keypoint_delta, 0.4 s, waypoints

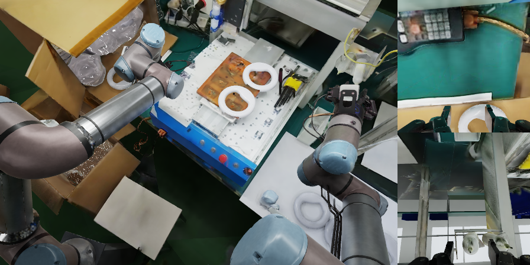R 481 635 430, 50 24 83, -86 0 52, 49. L -229 860 664, -28 93 24, -66 -1 -75, 49. Camera 994, 0 91 41, 100 0 0

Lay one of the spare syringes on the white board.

R518501540496501503503500498 L500500500503500503497500497
